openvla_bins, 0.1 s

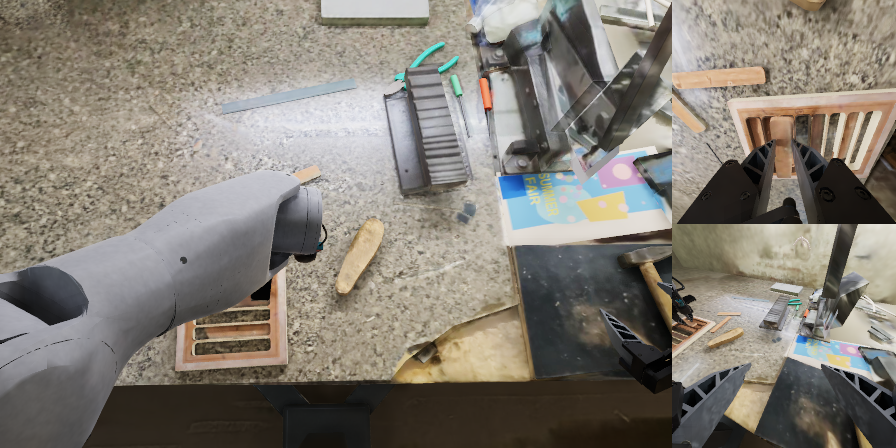R 361 94 555, -30 -51 80, 92 -36 12, 82. L -133 64 753, -24 27 93, -1 96 -28, 17. Camera 787, 0 -34 -94

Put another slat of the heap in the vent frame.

128 128 128 128 128 128 253 125 142 122 124 121 127 7
